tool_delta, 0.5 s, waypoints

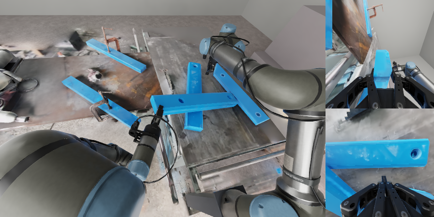R 392 610 729, -1 100 0, 16 0 99, 1. L 34 545 342, 24 14 96, 23 -97 9, 50. Camera 705, 8 84 54, 100 -9 0

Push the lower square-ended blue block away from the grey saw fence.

R501505510499499499499 L501505499499500500460
